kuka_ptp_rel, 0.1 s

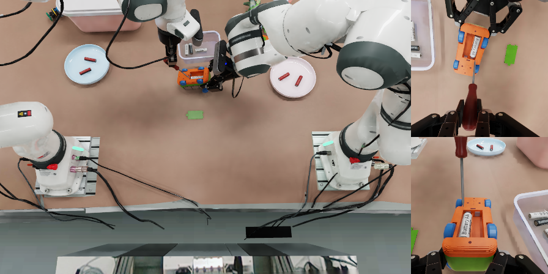R joints 79 23 -20 -133 133 150 -149, 286 -9 54, 9 73 -68, 99 -12 0, 61. L joints 11 19 -68 -122 17 118 15, 289 104 185, -12 11 -99, -99 -12 11, 23. Camera -242 -14 1030, 28 0 -96, -2 -100 -1

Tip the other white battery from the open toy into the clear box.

R: GRIP(21.2)
L: PTP_REL {A1 0.08, A2 -0.04, A3 -0.05, A4 -0.04, A5 -0.04, A6 0.04, A7 0.05}
L: GRIP(0.3)
